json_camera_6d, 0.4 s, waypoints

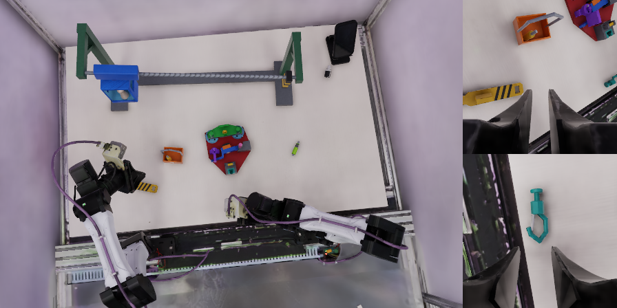R 50 198 1316, -63 14 76, 5 -97 22, 36. L -283 60 1214, 47 -47 75, 88 19 -44, 17. Camera 1391, 1 -19 -98
{"right": {"position": [0.050, 0.198, 1.316], "rotation": [-0.772, -0.176, -0.611, 0.045, -0.974, 0.223], "gripper": 0.036}, "left": {"position": [-0.283, 0.060, 1.214], "rotation": [-0.060, -0.863, -0.501, 0.879, 0.192, -0.436], "gripper": 0.017}}

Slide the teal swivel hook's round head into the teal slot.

{"right": {"position": [0.030, 0.194, 1.310], "rotation": [-0.755, -0.106, -0.647, 0.004, -0.988, 0.157], "gripper": 0.036}, "left": {"position": [-0.293, 0.056, 1.217], "rotation": [-0.183, -0.852, -0.490, 0.877, 0.084, -0.474], "gripper": 0.017}}
